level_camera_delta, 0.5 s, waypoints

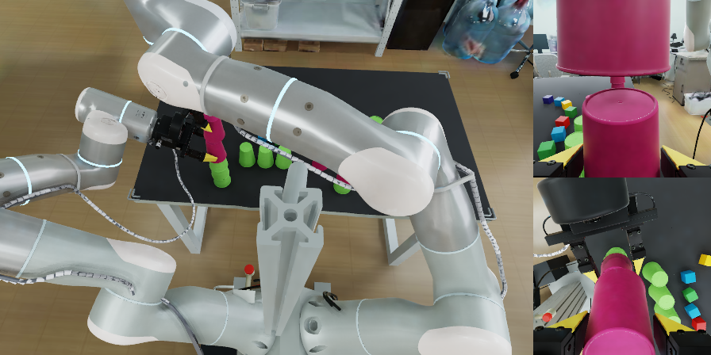R -146 647 554, 10 99 -4, 38 0 92, 48. L -159 777 554, 93 33 -15, -16 -1 -99, 63. Camera 962, 0 86 51, 100 0 0

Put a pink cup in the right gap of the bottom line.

R578514521499501499489 L500513499500498501521
